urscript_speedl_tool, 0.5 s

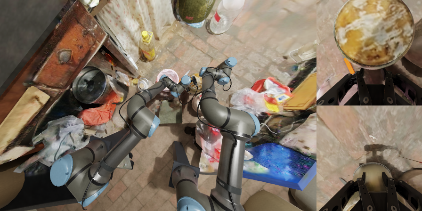R 397 1000 332, -17 98 -7, 34 0 -94, 56. L 189 1001 258, 22 97 9, 35 1 -94, 56. Camera 1097, -12 99 5, 99 12 0

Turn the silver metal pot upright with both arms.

speedl(in_tool([-0.005, -0.001, -0.024, 0.01, -0.03, -0.01]), a=5) # right
rq_move(93) # right
speedl(in_tool([0.007, 0.001, -0.023, 0.01, 0.03, 0.01]), a=5) # left
rq_move(93) # left
